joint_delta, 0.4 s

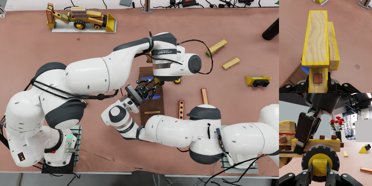R joints 95 68 -21 -64 -44 65 139, 310 -37 170, 62 -79 1, -78 -61 -13, 28. L joints -62 37 -5 -80 35 106 -118, 395 -59 205, 44 30 -85, 61 -79 4, 32. Camera -49 27 1057, 31 3 -95, 0 -100 -3

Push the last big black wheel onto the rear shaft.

R500495500491501503502472 L501500498500500499500468
